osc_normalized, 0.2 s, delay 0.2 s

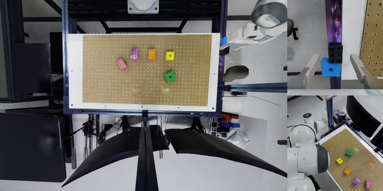R 347 564 54, 0 0 -100, -3 -100 0, 79. Camera 624 13 694, 6 -1 -100, 0 100 -1

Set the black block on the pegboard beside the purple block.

[-0.003, -0.002, -0.072, 0.000, 0.000, 0.000, -0.99]
